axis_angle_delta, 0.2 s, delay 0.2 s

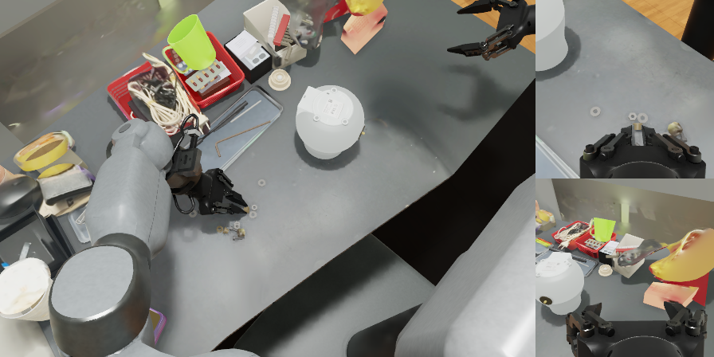R 308 -451 220, 76 30 -58, 39 -92 3, 89. L 418 28 11, -46 -34 -82, -59 81 0, 16. Camera 169 229 973, 25 -27 -93, -74 -67 0

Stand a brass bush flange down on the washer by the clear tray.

left position: 0.0 0.1 0.0; rotation: 0.77 0.27 0.58 0.2; gripper: 0.3
